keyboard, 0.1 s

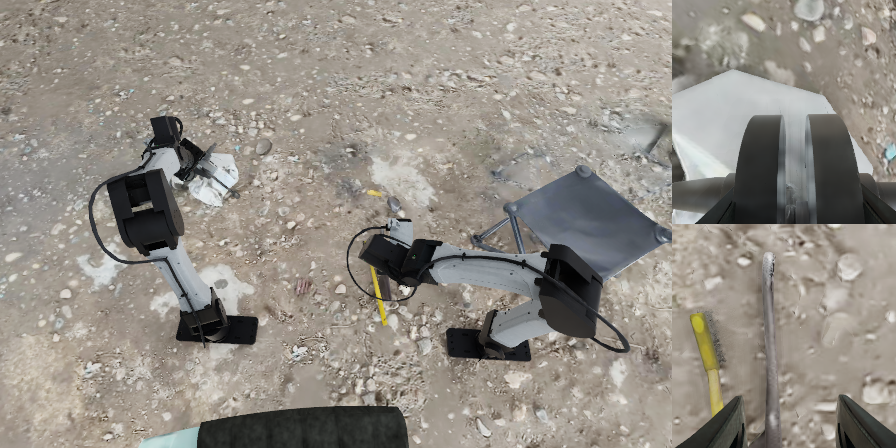R 146 848 370, 2 82 57, 100 -1 -1, 45. L -437 847 677, -14 79 59, 61 -40 68, 49. Camera 936, 0 88 48, 100 0 0

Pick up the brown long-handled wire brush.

R> a4 f9 w3 x12 L> d1 f1 x43
